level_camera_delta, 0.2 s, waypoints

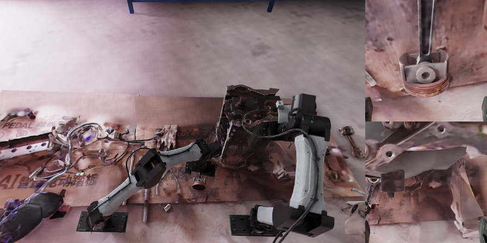R 338 667 402, 1 89 45, 100 0 -2, 98. L 66 1010 366, 2 99 -13, 98 -4 -17, 98. Camera 1134, -2 82 57, 100 2 0

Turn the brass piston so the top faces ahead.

R500500500 L492508488494492506501
